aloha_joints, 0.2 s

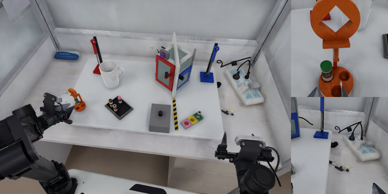R joints 6 1 0 -3 5 -6, 243 -293 102, 100 2 -9, 3 -99 10, 88. L joints 45 75 20 19 58 29, 295 391 49, 89 -29 -36, -29 -95 6, 25. Camera -110 -37 710, 61 13 -78, 18 -98 -2
[0.783, 1.309, 0.350, 0.332, 1.008, 0.506, 0.28, 0.109, 0.019, 0.008, -0.050, 0.085, -0.101, 1.00]

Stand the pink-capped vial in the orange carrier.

[0.695, 1.168, 0.398, 0.051, 0.864, 0.376, 0.27, 0.109, 0.019, 0.008, -0.050, 0.085, -0.101, 1.00]
